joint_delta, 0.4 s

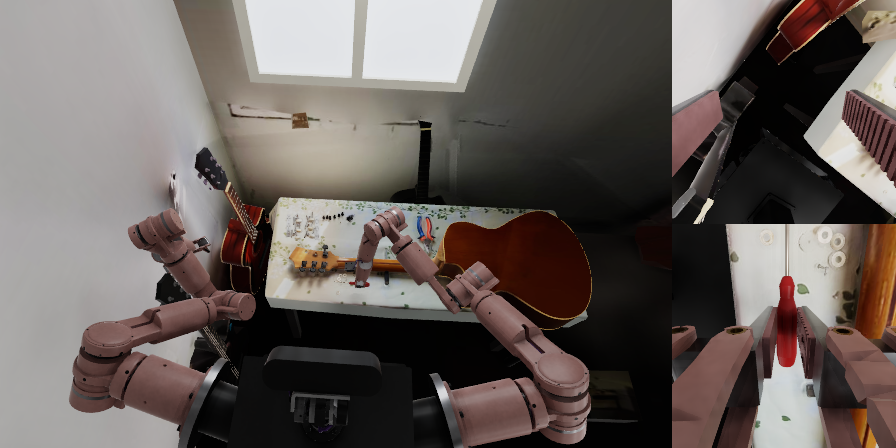R joints -33 100 67 -49 24 97 -48, 402 -69 65, -1 6 -100, 100 -2 -1, 14. L joints -134 -116 66 -128 41 137 -12, 389 435 197, 31 -1 -95, 63 -75 21, 81. Camera -105 -20 1252, 52 3 -85, 6 -100 0

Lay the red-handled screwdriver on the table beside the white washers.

R505539511610473408465494
